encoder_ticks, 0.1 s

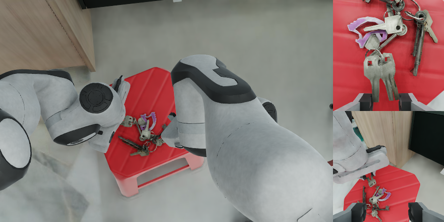R joints 57 18 -23 -142 125 158 -82, 408 -13 228, 33 48 -81, 69 -71 -14, 48. L joints 21 51 -19 -127 80 167 90, 436 167 49, 2 -2 -100, -90 44 -3, 28. Camera 210 48 1157, 20 -3 -98, -13 -99 0
2691,2248,1788,437,3468,3849,1117,48,2291,2625,1836,598,2961,3945,3076,28

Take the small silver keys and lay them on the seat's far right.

2701,2365,1786,514,3546,3768,1010,50,2339,2554,1770,543,2857,3895,3164,21
